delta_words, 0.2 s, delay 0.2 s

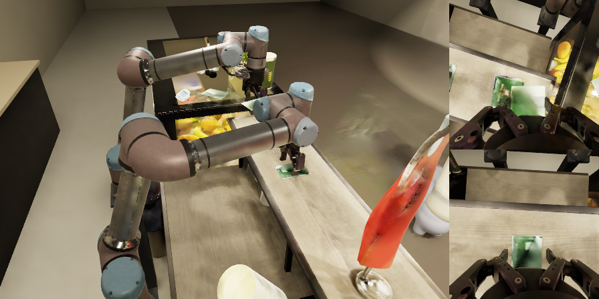R 242 699 878, 0 100 0, -28 0 96, 88. L 131 605 1198, 0 100 0, -52 0 86, 81. Camera 1019, 0 58 82, 100 -1 0

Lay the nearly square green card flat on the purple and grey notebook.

R right 0 tipaway 0 L right 24 down 75 near 67 cw 11 close 40
